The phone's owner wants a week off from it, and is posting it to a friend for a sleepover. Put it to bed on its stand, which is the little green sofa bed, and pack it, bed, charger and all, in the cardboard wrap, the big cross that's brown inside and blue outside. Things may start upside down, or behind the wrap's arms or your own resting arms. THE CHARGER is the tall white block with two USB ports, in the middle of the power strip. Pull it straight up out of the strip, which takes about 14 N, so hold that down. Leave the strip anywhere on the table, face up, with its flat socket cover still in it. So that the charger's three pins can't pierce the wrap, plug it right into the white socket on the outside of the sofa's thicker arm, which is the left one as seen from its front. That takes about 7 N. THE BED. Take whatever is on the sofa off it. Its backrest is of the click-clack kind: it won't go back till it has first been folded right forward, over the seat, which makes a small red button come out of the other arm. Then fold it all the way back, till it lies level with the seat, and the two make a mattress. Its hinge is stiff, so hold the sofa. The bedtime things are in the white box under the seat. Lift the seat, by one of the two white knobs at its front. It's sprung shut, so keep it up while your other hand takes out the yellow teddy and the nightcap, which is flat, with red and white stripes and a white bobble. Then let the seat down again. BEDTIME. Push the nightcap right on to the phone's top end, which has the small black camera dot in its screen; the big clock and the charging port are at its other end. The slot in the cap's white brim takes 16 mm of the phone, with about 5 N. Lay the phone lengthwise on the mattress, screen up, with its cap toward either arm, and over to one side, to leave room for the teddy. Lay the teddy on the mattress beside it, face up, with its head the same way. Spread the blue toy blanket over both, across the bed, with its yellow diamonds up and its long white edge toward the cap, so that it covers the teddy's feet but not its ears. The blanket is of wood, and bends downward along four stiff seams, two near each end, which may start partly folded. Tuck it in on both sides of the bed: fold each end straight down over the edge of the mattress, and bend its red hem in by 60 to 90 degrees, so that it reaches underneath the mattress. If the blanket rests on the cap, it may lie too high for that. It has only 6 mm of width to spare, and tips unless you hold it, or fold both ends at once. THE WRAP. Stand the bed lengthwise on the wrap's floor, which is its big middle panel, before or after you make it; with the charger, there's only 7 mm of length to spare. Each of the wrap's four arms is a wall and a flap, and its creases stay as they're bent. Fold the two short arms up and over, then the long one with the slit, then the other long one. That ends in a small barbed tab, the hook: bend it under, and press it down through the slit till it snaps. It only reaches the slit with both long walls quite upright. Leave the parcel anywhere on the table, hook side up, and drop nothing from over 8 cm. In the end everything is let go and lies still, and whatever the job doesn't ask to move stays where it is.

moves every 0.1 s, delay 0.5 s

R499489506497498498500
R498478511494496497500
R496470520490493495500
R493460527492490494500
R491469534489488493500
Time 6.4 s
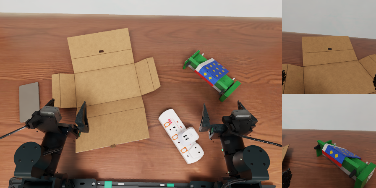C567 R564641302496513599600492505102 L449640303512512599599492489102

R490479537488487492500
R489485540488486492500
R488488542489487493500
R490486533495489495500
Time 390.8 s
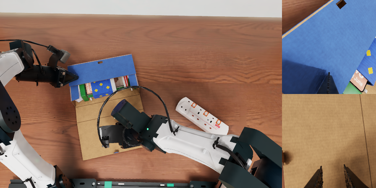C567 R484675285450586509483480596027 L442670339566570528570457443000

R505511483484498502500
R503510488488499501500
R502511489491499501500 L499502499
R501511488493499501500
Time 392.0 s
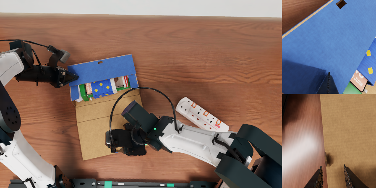C567 R485676274441579485481505598027 L442670339566570528570457443000

R501508494496499499500
R501508494496498499500
R501508494496498499500 L499502499
R501508494496498499500 L499502499
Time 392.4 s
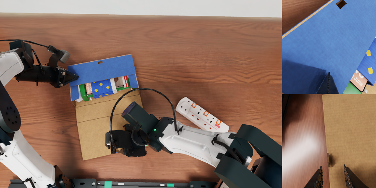C567 R485676274440579485481505598027 L442670339566570528570457443000

R501508494496498499500
R501508494496498499500
R501508494496498499500
R501507495497498499500
R501504497
R500502499
L499502499
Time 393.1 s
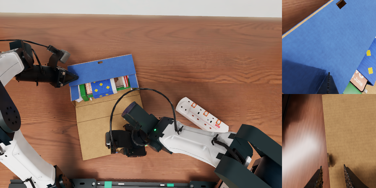C567 R485676274440579484481506598027 L442670339566570528570457443000

L499502499
hold
hold
hold
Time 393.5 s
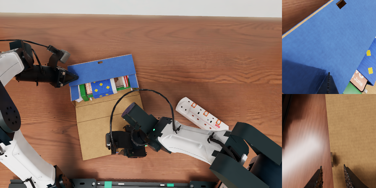C567 R485678273441579481481509598027 L442670339566570528570457443000

hold
hold
L499502499
R495502501501500501491
R489504502502500501491 L499502499
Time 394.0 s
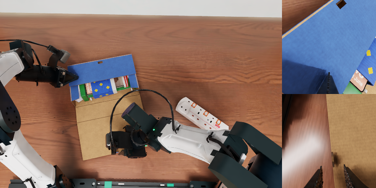C567 R485678272441579481480509598027 L442670339566570528570457443000

R486505502
R485505503502500501500 L499502499
R484501507503502502500 L499502499
R483499508503503502500 L499502499
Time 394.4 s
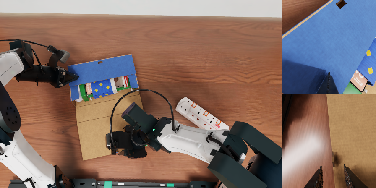C567 R485679272441579481480509598023 L442670339566570528570457443000

R491501504501503501500 L499502499
R498503500499502499500
hold
L499502499
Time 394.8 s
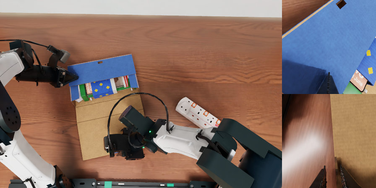C567 R482682271442578479477509597019 L442670339566570528570457443000

R500501500500502499482
R500501501500502499481 L499502499
R500501500 L499502500
hold
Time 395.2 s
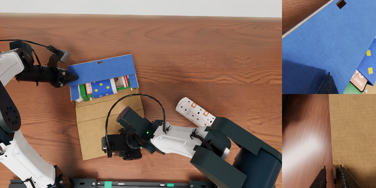C567 R481683271441578480477508597019 L442670339566570528570457443000

hold
L499502499
hold
hold
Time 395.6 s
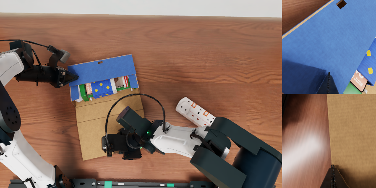C567 R481683271441578480478508597003 L442670339566570528570457443000

R497483506497501501498
R493465512493501502498
R492459514488500501498
R493460513485499501498 L499502500
R493460515485500502498 L499502499
R493462515485500502498
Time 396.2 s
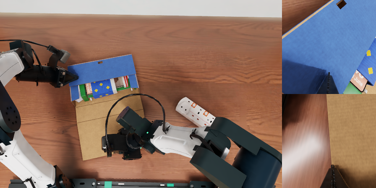C567 R481683271442579480479509597003 L442670339566570528570457443000

R493465517484500501498
R493466518484500501498 L499502499
R493468519484501502498
R493469519484501502498
